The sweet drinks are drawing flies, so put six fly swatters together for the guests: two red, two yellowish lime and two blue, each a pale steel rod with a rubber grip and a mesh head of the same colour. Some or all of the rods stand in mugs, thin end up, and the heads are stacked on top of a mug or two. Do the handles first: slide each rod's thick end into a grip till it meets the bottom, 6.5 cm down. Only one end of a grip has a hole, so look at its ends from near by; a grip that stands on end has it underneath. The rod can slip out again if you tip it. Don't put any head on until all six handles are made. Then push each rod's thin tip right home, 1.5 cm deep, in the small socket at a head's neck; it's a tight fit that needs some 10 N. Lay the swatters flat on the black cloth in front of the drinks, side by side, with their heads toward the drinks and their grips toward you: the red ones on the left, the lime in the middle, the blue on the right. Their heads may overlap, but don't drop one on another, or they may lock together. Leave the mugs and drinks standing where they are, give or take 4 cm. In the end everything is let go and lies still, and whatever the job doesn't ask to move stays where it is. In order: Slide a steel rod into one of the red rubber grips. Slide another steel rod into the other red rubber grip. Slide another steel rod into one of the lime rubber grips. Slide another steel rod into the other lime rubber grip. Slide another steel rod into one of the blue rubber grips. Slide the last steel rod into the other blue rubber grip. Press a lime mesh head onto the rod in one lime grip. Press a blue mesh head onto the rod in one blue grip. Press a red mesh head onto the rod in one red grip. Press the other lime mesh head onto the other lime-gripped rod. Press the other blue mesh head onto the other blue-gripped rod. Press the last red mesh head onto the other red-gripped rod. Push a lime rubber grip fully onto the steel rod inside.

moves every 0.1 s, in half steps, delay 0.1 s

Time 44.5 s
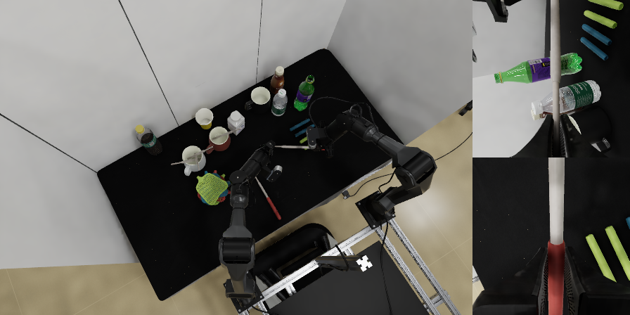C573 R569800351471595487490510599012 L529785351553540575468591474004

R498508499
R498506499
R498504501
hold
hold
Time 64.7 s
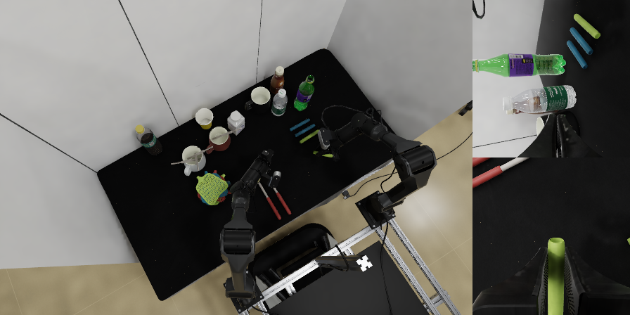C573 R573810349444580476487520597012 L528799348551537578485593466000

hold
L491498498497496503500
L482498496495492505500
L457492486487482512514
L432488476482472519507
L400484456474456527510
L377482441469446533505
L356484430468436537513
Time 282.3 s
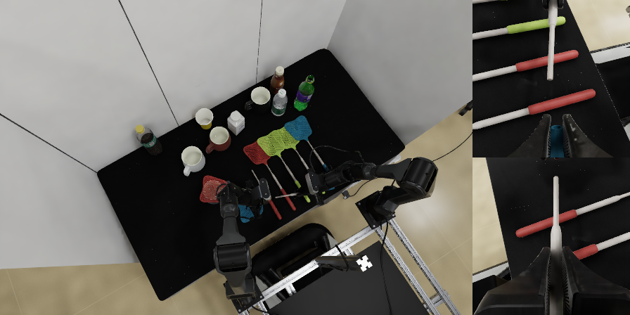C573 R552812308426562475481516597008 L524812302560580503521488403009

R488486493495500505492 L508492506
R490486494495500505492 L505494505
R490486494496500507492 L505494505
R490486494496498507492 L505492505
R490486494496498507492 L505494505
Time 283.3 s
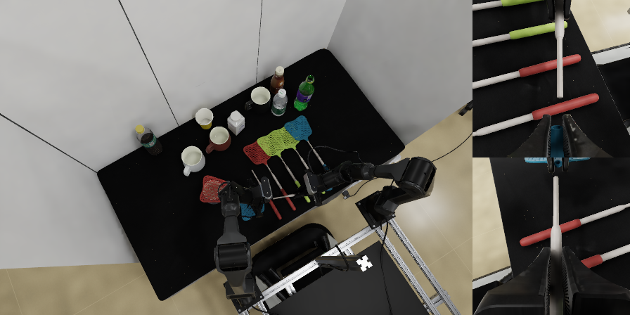C573 R550811308424560474481517597008 L524811303561579504520489403009

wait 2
L508500498
L514500496
L516502498
L515502500
L508502500
L502504501
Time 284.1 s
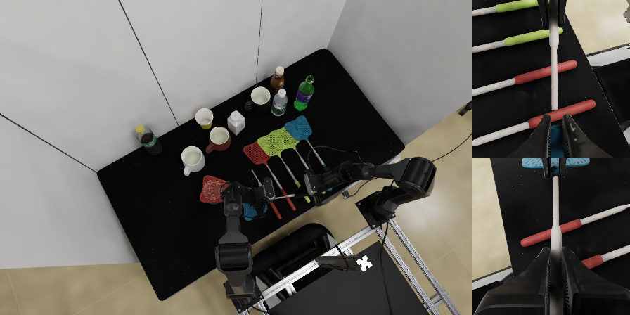C573 R550811307424560474481517597008 L527811303562579502518488402009

L499504502
L497504503
L497504503
L497504503
L497504503
L499504502
hold
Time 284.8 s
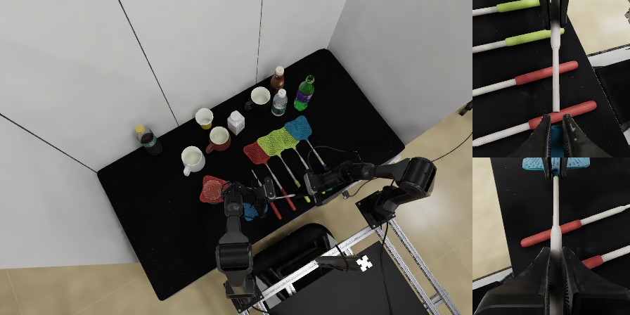C573 R550810307424560474481517597008 L527811303561579503519489402009

hold
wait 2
L506502498
L512502499
L515500500
L515498502
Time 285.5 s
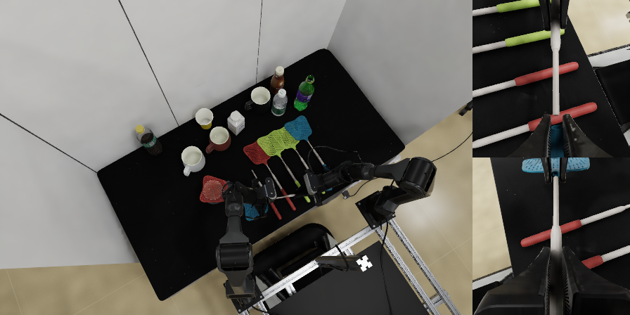C573 R550810307424560474481517597008 L529811303561579503519489403009

L511496503
L507496504
L505496503
L505494503
L505492503
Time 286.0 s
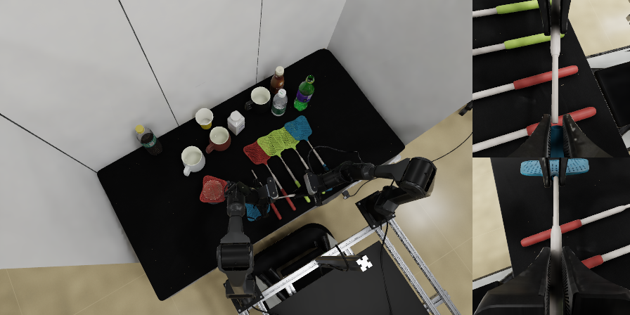C573 R550810307424560474481517597008 L530811303561579503520488403009

L505492503
L503490503
L503488505
L503488503
L503486503
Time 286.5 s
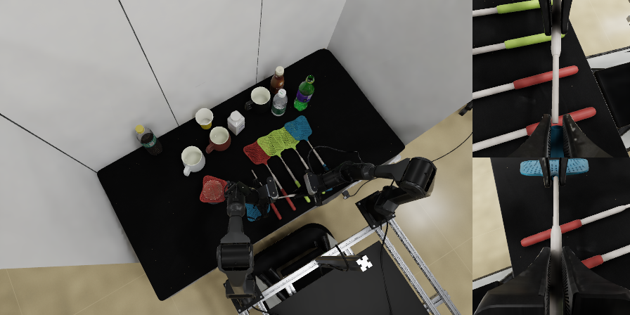C573 R550810307424560474481517597008 L530811303561579503521487403009

L503486503
L503488503
L502488501
L502490499
L500490500
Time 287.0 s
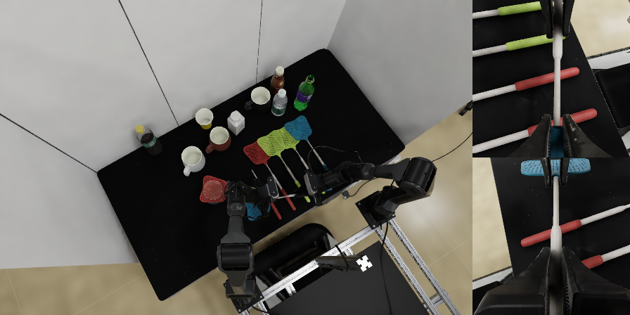C573 R550810307424560474481517597008 L530811304561579503521488403009

L500492500
L500492500
L501494502
L501496502
L501496502
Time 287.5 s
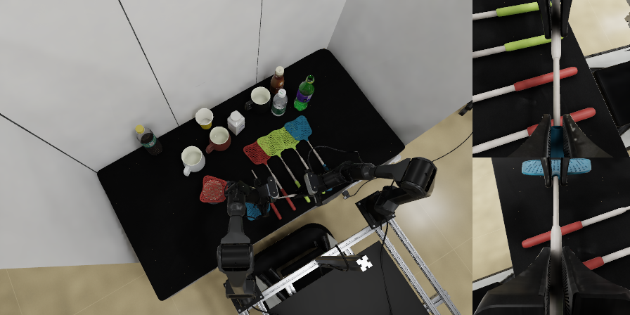C573 R550810307424559474480517597008 L530810303561580503519488403009

L501496502
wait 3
L502498501498502509492
L503498503497502519492
L505500503494504533492
L505500503492504541492
L507502502493504543492
L509504502493504543492
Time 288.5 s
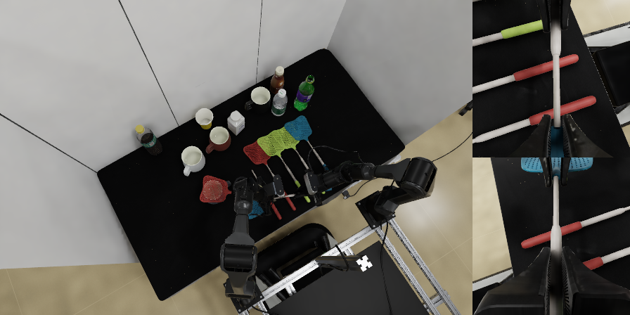C573 R550810307424559474481517597008 L530810304542591497518489402009

L509506502492504539492
L509508502493504537492
L511508501496502524492
L511508503499500511492
L511508503
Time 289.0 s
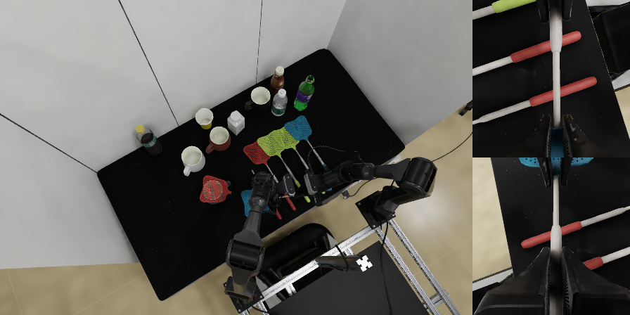C573 R550810307424559474480517597008 L530810304521597492519488403009

L509508504
L509506504
L509508504
L509506504
L507504502
L505502503
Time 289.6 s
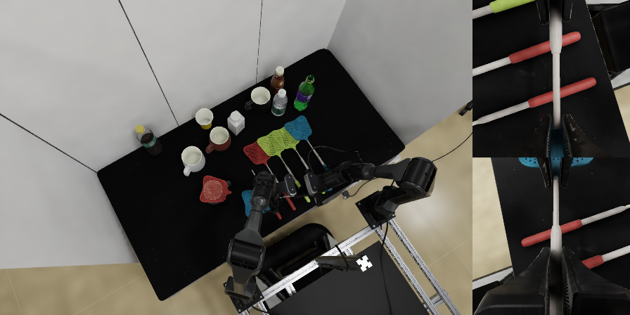C573 R550810307424560474480517597008 L530811303521597492518488402009

R496498501
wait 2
R499498502
R499498502
R497498503
R492498500 L505500503
R487496499 L509500502
R483496498 L513500503
R481494499 L518498504
R479494499 L522496505
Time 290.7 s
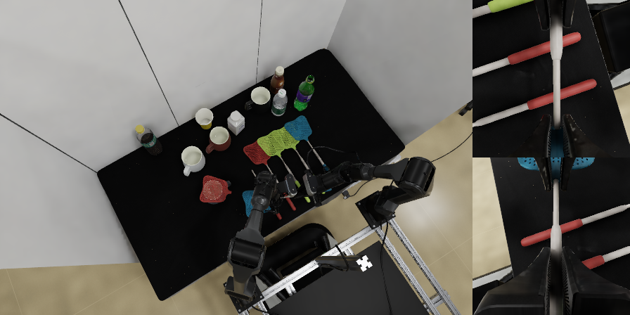C573 R549811307425561474480517597008 L531812303520598491519487403009

R479492497 L526494506
R483490498 L526492506
R485488498 L524490506
R485488500 L524488504503502495492
R487488499 L522488505503502495492
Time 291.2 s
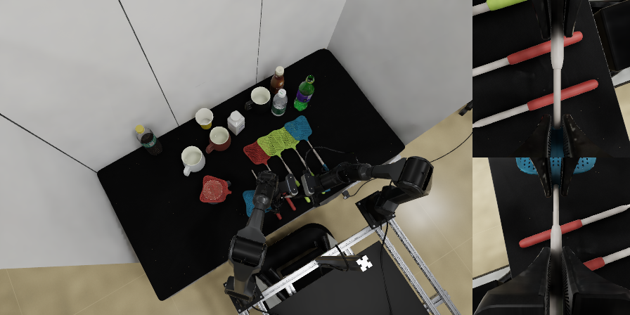C573 R548812307426562475481517597008 L531813304519598490519487403009

R487486499 L521488503503502495492
R487486499 L521488503503502495492
R487486497 L521488503503502495492
R487486497 L521488503503502495492
R487486497 L521488503503502495492
R487488497 L521488503503502495492
R487486497 L521488503503502495492
R487486497 L521488503503502495492
R487486499 L523488502503502495492
R496486499500500506492 L515488502503502495492
R502488501 L508488500503502495492
R504488501 L506488498503502495492
R506488498 L504488499503502495492
R504488499 L504490499
R503488497 L502490499
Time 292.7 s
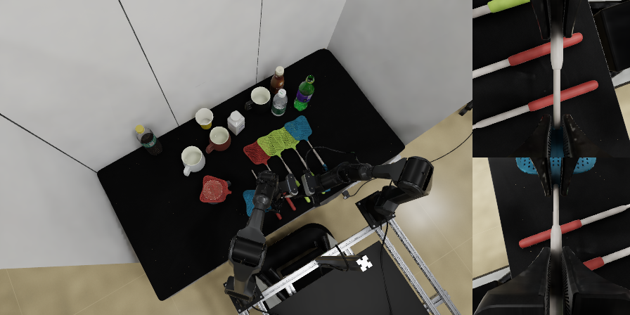C573 R549812307425561475481517597008 L532812304519598491519487403009

R503490497 L501492498501500496518
R501490498 L501492498501500496518
R501490498 L499494498499500498514
R501490498 L489504497
R501492496 L487508497
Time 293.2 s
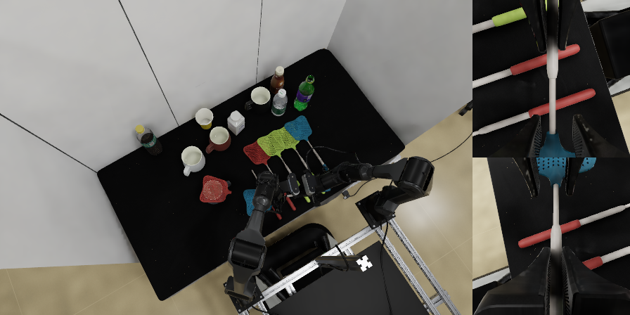C573 R549811308425561475482517597008 L534810304523597493519488402025

R500492494 L487508499
R500492494 L487508499
R499494496 L488496501
R499496496 L488484501
L486458504505490503500
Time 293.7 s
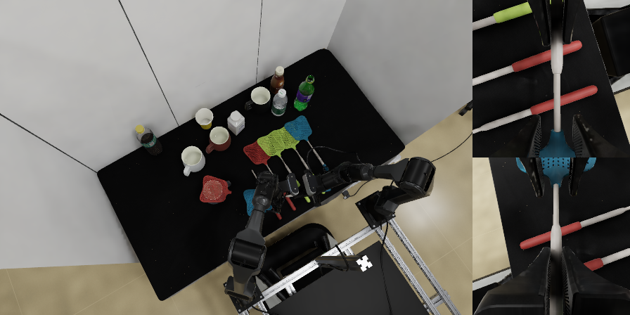C573 R549810307424560475481517597008 L532810305522597493518489402025

L485434506511482503500
L480424489521452503500
L479426468529428501500
L480442445533412491500
L482452439539406482500
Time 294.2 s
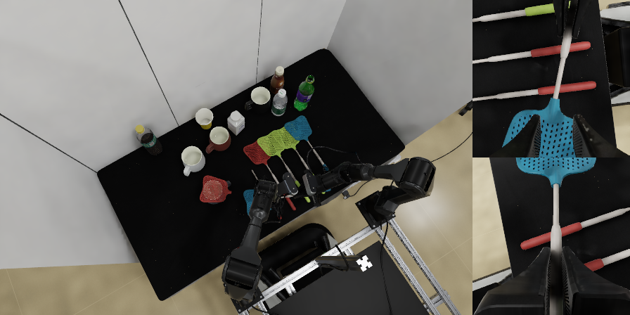C573 R549810307424560475481517597008 L528796301519597514549503413025

L479460435541410469500
L479462435545416459500
L481468445542434456500
L484472455538448457500
L490480471526468466500
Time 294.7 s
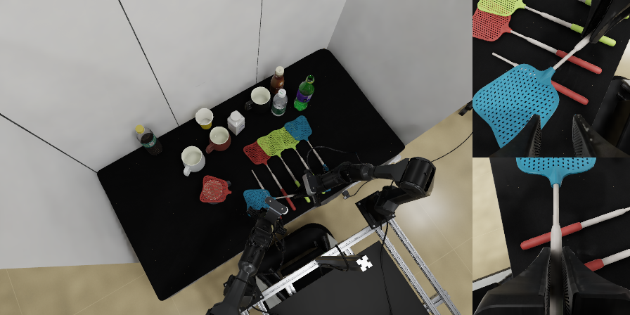C573 R549810307424560475481517597008 L523789287523583551588505452025

L495486481518478475500
R513502503 L500490492511490487500
R526502506 L501494498506496492500
R548502533500514500492 L502496501505498497500
R561502560500530500492 L502498501
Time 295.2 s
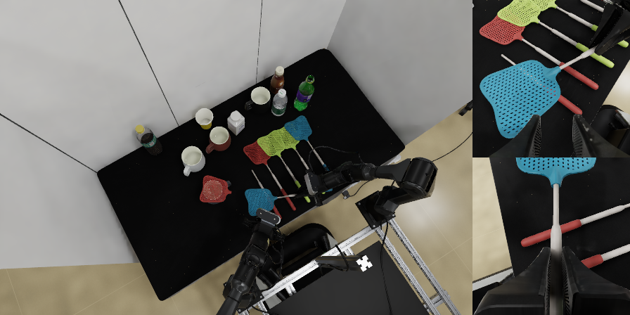C573 R553810309423560476483517597008 L522787285526576559592500460025

R580512599499554498492 L502498501
R588522624497572497492 L505498503
R597534634495584497492 L504498501
R599540635491588496492
R605544632489588499492
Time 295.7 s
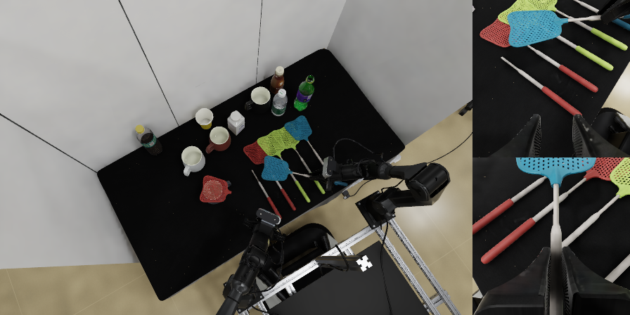C573 R571815332422561513531520593008 L522787285526575561592500461025

R606550629487588499492
R606550627492588500492
R604550630496586501492
R582548607502568501492
R561546583507550502492
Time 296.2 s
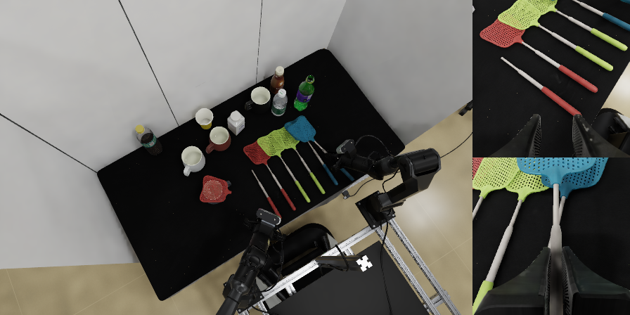C573 R591825357441563551578526557008 L523787285526575561592500461025

R532538552508528500492
R516532531506514500492
R506526515504504499492
R503524510
R502518508
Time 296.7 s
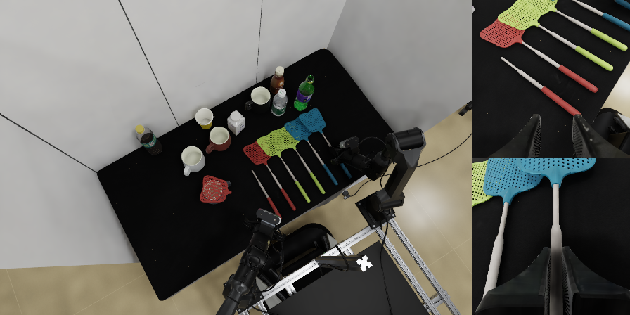C573 R594831362447561558583526549008 L523787285526575561592500461025

R502514508
R502508508
R504506507
R504506507501502498519
R502506508501502498519
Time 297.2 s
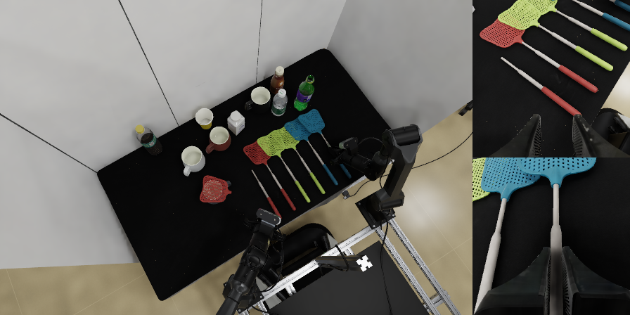C573 R594832362446561558583526549011 L523787285526575561592500461025

R502506506501500498515
R501504504
hold
hold
R499502496
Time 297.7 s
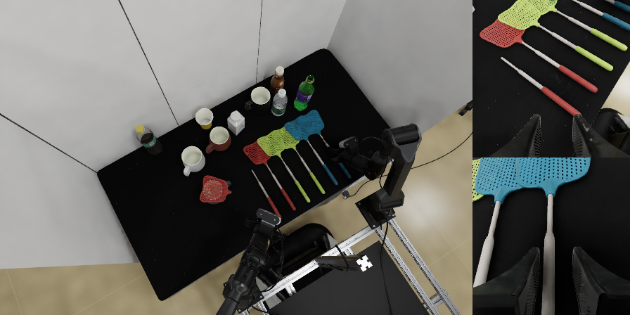C573 R595833364448561560584525549026 L523787285526575561592500461025

R499502496
hold
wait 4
R504496499 L497502503499502502500
R504488501 L493502504498504507500
R505466503501500498500 L486506508496508516500
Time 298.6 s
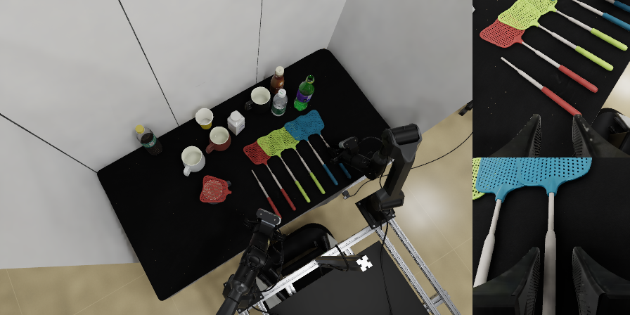C573 R595833363448562559584524549026 L522787285526575561592501460025

R505446505 L478508512493510520500
R470436495514490490500 L469514516487516528500
R434436484524480481500 L461520518480522536500
R400442474530476480500 L453522525475530540500
R390448473529478484500 L445522529469536541500
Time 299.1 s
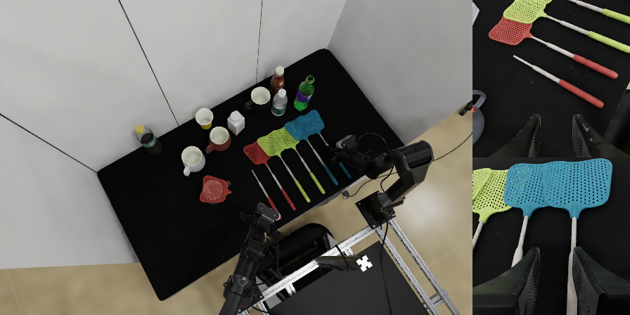C573 R586822361446560559579511561026 L516789289516583554584517449025

R382458467523484492500 L441522534466542538500
R378464460519486495500 L439522537465548532500
R375474450512492499500 L440524540467552523500
R375484440506496500500 L443524542467556517500
R376498427500504500500 L445528543471562510500
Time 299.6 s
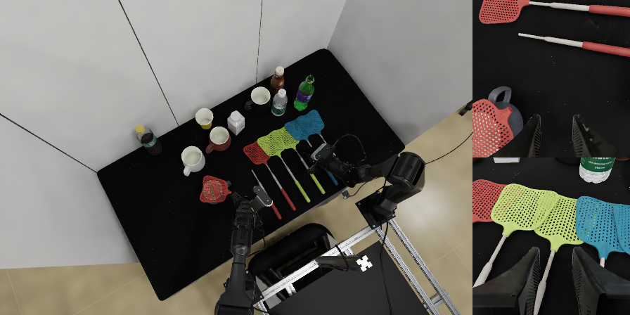C573 R559815351440554559570499571026 L503794298508595531559521422025

R379506418494508500500 L445530543474564505500
R385518408488516501500 L449534542479568497500
R389526399482520501500 L453538541482570494500
R394536393474524505500 L463540532487568489500
R399542392469528506500 L470542527489566488500
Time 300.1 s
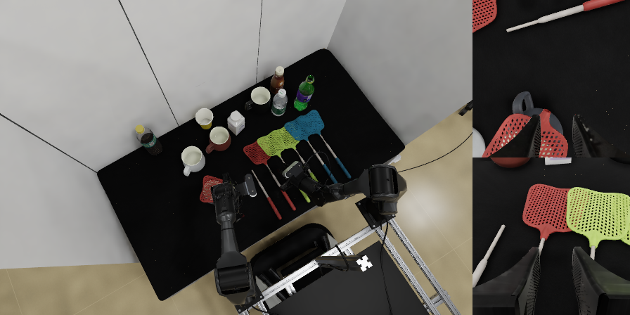C573 R534818332444558560576505565026 L491801309515598514517511402025

R417544410467530507500 L483542515488550487500
R429544426467530507500 L494542508484534488500
R460540457476520504500 L502532499485518489500
R482538478488512503500 L505524495485508491500
R496524491494504502500 L506512492490502492500
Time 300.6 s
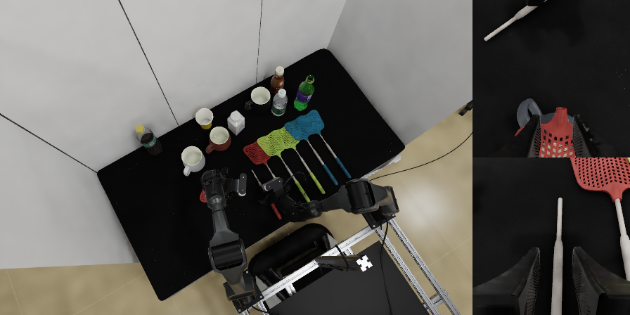C573 R521827320452566558585517550026 L488809311521598503494504400025

R496510493 L506506492492502494500
R494498493 L506502492492500494500
R494496493 L506500492494500493500
R494496493 L504500493494500493500
R494496493 L504500493494500493500
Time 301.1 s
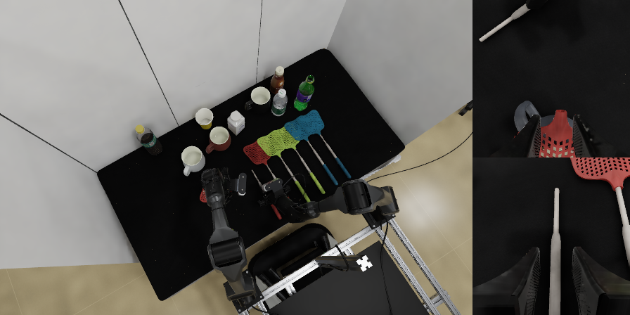C573 R521829319453567558585518549026 L488810311522598501494503400025

R496498493 L505500495495500495500
R497498495 L503500497
R499498496
hold
hold
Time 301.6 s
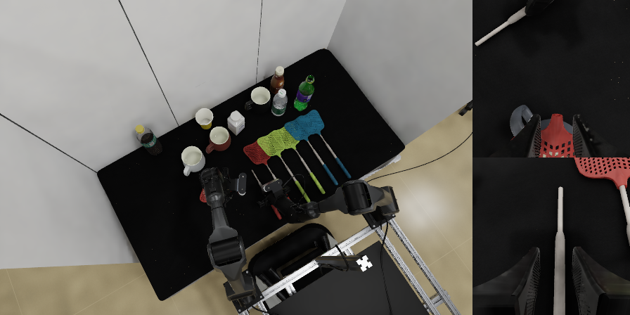C573 R520829319452566557585519549026 L489810311524597499494500400025

hold
R501506502 L502506499
R499514504499498498500 L504512499
R499520504 L504518499500498500500
R502528506 L504524499
R503528505 L502524501
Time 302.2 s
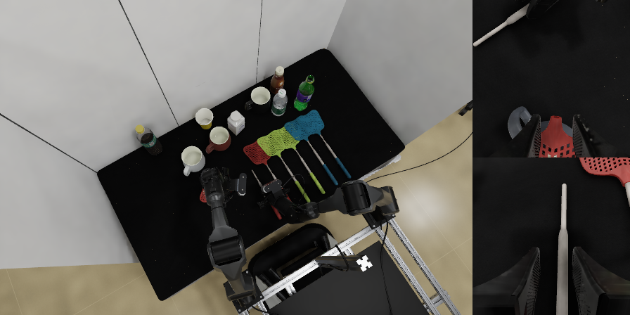C573 R520831318451567556584519551026 L489811310524597498494500400025

R503524505 L501522502
R504520507 L501518502
R504516507 L501514502
R504512507499502498496 L501510504502500501495
R504508507 L501508502502500501495
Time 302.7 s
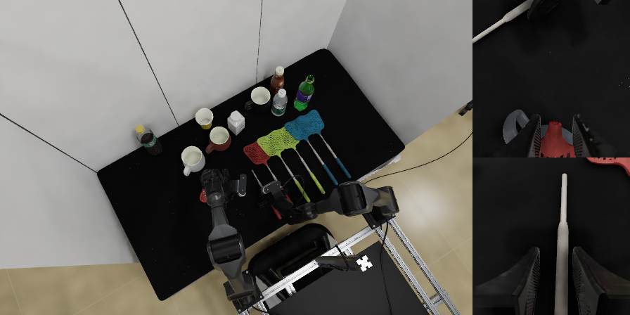C573 R520833318451567556584519551025 L489814310524597498495500400024

R506508507 L501506502
R506508507 L501506502
R506508507 L501506502
R503508505 L501504502
R503508505499502498477 L501504502502500499479
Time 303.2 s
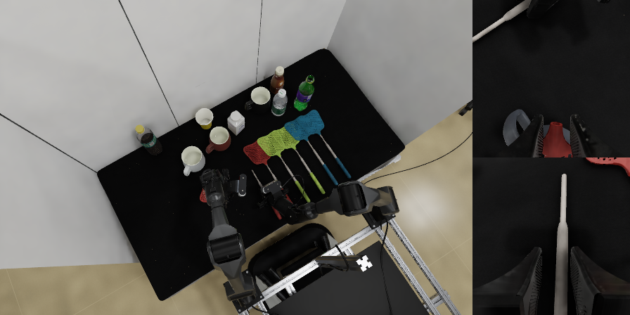C573 R520833318451567556584519551022 L489814310524597499495500400021

R505508503499502498477 L502502501500500500479
R504506501499500498490 L502500499500500500492
R504504499499500498492 L502500499500500500492
R502504499500500500492 L500500500500500500492
R502504499500500500492
R504494499 L500494500
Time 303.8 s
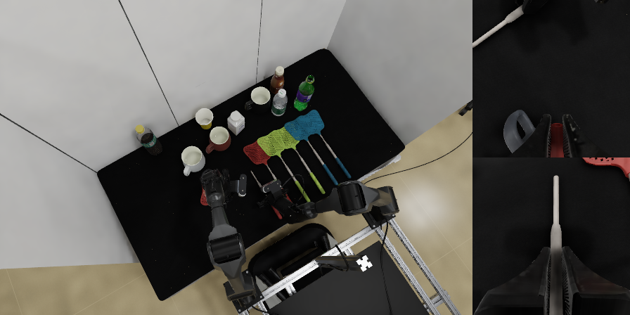C573 R520834319451567556584519550008 L489815310524597500495501400009

R504482499 L500490500
R512458497497492497492 L500474500
R519434495494484493492 L500458500
R540414496489460490492 L517444495504492493492
R559408495485442491492 L532436489507484486492
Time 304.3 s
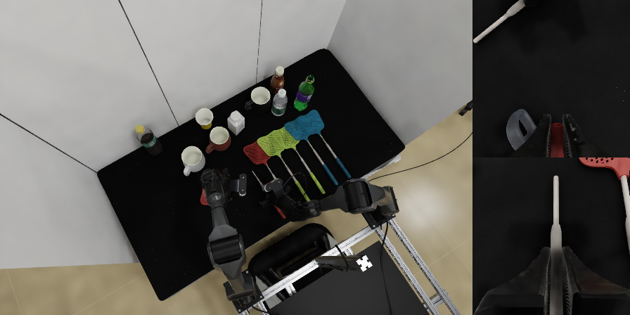C573 R523829318451570551582518554008 L489812311524597500495501400009

R581410493486426493492 L559438474506474474493
R590412489489418497492 L580446458503470462493
R594412480496412501492 L594454449499470455493
R596410473503410505492 L600458447499472451493
R590408466511410512492 L601460451502474452493
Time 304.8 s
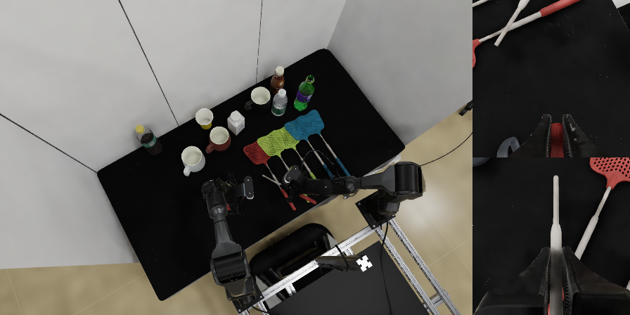C573 R542811318437577512544523587008 L504801303545589510515503401008

R585410461514410513492 L600462455504474453493
R567410456516412514492 L590464466506478461493
R553408449516414514492 L580468473508480467493
R525420446512426513492 L565474487507486478493
R501426448507438513492 L553480498507490486493
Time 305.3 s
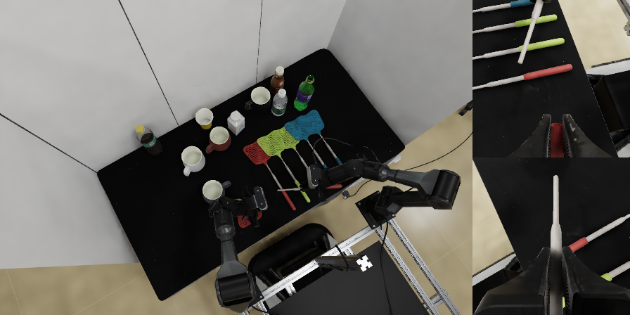C573 R555796309434572477487519597008 L522795295565574519530499404008

R482450463504462509492 L537484507504494493493
R474470478504480507492 L525488508
R479486489505492505492 L512492507
R486488493505496505492 L505492505
R490486501505500505492 L501492504
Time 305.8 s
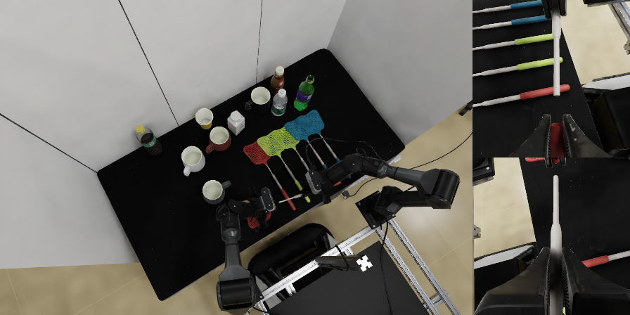C573 R553791304438571466471519594008 L527794296566572521531500405008

R491486504503500505492 L501492504
R493486504503500505492 L501492504
R493486504504500507492 L501492504
R493488504503502505492 L501494504
R495490503 L501494502
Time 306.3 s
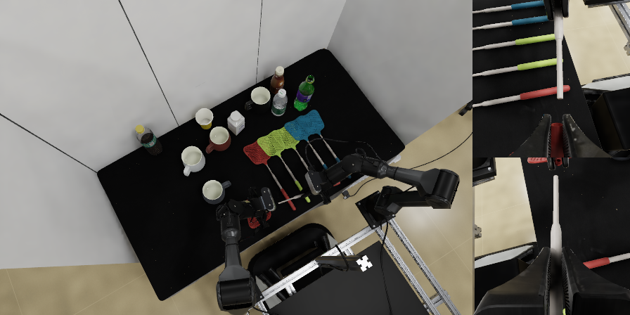C573 R553791304437571467470518594008 L528794296567571522532499405008

R496492501 L499496502
R498494501
R500496500
hold
hold
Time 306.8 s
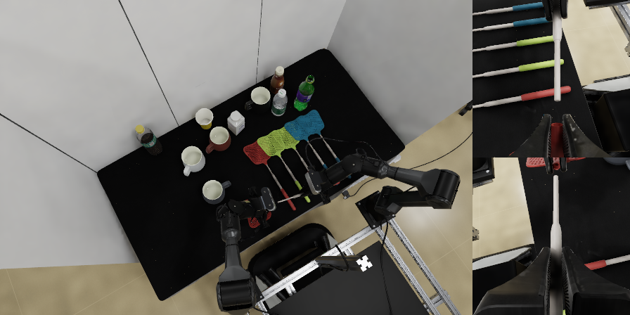C573 R552790304436570468470516594008 L528793296567571522532500405008

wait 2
L502500499
L504500499
L508500500
L513500501
L511500501
L506500500
hold
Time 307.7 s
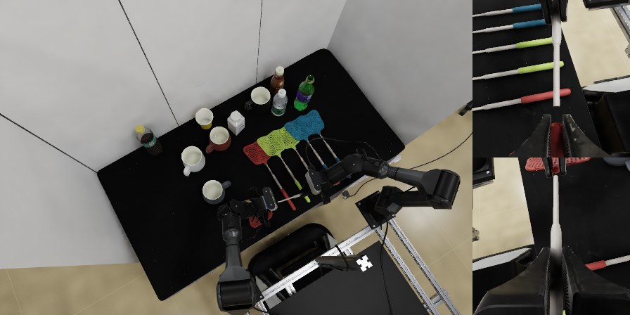C573 R552789304436570468471517594008 L529793296567571522532500405008

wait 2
L509502502
L514502505
L516500506
L514498507
L509498504
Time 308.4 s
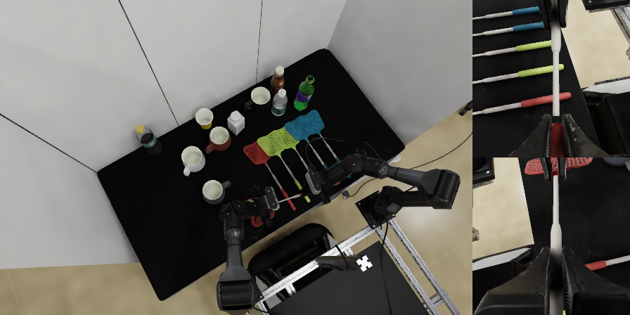C573 R552789304436570468471516594008 L531793297566571523532501405008

L507500502
L506500500
L504500499
L502498499
hold
